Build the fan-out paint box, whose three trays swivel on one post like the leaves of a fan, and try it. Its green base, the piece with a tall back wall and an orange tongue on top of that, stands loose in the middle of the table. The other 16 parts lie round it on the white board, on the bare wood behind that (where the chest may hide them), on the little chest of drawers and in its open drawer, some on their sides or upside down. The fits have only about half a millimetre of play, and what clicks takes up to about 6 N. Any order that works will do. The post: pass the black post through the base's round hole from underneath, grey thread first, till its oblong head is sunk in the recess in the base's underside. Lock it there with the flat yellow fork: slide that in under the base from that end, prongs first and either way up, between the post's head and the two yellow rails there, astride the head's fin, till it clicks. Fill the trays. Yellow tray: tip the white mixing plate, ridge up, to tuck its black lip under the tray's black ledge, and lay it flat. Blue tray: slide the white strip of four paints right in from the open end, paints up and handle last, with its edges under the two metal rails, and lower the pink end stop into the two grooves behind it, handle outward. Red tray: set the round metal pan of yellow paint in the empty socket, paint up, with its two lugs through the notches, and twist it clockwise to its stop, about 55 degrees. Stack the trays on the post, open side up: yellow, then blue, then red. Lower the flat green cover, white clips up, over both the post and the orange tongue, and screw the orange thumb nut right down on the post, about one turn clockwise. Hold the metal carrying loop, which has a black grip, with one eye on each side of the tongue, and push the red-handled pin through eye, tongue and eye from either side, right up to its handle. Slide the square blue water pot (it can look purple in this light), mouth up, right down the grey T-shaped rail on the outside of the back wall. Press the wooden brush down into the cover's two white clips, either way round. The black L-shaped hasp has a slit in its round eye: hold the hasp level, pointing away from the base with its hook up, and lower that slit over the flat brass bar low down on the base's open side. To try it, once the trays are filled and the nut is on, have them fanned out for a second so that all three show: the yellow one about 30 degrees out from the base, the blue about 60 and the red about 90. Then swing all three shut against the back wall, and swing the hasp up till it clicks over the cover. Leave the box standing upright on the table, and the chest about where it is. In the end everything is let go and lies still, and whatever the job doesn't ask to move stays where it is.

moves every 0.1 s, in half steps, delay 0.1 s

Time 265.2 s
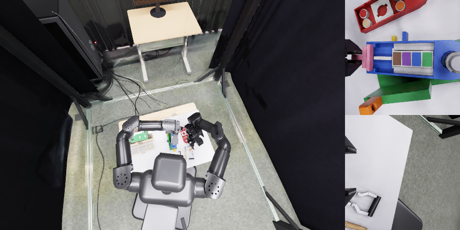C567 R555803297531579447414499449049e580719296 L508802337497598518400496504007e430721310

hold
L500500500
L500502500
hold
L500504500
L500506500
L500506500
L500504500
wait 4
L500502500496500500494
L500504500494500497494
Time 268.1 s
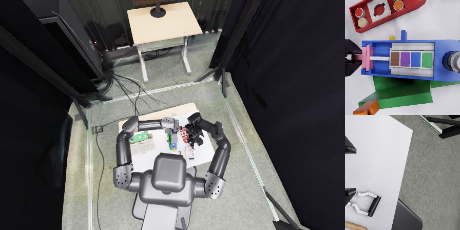C567 R555803297531579447414499449049e581718295 L508805337501599512400500504007e429724309

L498506498
L498506498
L498506498
L498506498
L498506498
L498506498
L498506498
L498506498
L498506498
L498506498
L498506498
L498506498
R501492510510500505500 L498506498498500500514
R502486520517500510500 L498506498498500500509
R500480524521502514500 L496504498500500500506
R500480524521500514500
R500480524521500514500
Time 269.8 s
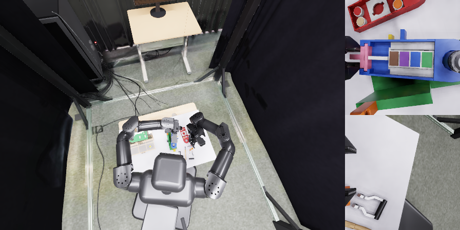C567 R556800302526587458414501448049e588716292 L508806337501599512400501504015e429725309

R500482524519500514500
R500484520517502512500 L500488500
R499488514515502510500 L500476500
R499488514513500509500 L502466502
R499490514513500509500 L502466502
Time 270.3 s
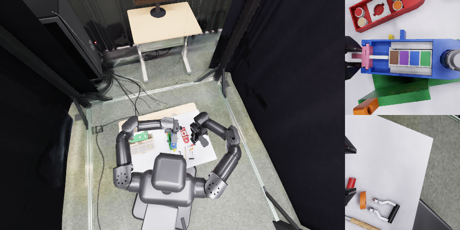C567 R557796307517595472414501449049e596715287 L508803337501599512400500504015e428723309

R499492510509500509500 L502474502
R499494506507500507500 L494478497
R501494508508500505500 L487476493498498500500
R501494508507500507500e513490491 L485474492e478502496
R499494508507500507500e513488489 L485474492e478504496
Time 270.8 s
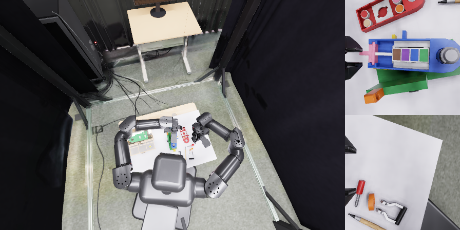C567 R556794309511597480414499448049e601715283 L505797336501599512400500503015e425721309

R503490512510500505500 L487476489
R501490512510500505500 L487474489
R501492510510500505500 L485474490500498500500
R501494508510500505500 L481478490
R501494508507502507500 L479484488
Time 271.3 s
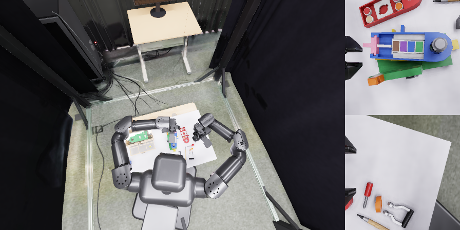C567 R557792313508599489415501448049e604714281 L501792333501599511400500502015e419721308

R499494508507500507500 L479486486500498500500
R501494508508500505500e513488489 L479486486
R499494506507500507500e513486487 L479486486
R505490511510500505500 L477486488500498500500
R503490510510500505500 L477486486
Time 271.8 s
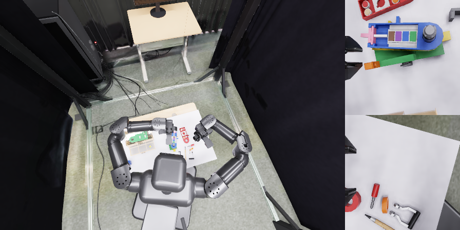C567 R558791315503600495414500448049e607713278 L495789329500599511400500501015e413720306

R499494506506500503500 L487490491
R500496504506500503500 L487494491498498498500
R501496508508500505500 L479496488
R501494508507500507500 L475498486
R501494508508500505500e511488487 L477498484
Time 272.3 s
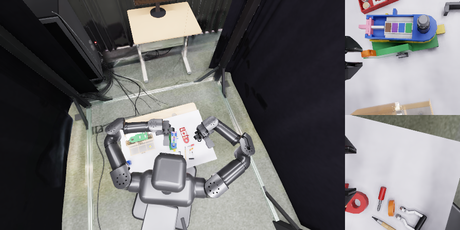C567 R558789317499600502415500448049e610712275 L490788327501599510400501499015e407719304

R501494508508500505500e511486487 L475498486500498500500
R503492510508500505500 L475500486
R503492508508502505500 L475500484
R501494506508502505500 L481500486
L479500486498498502500
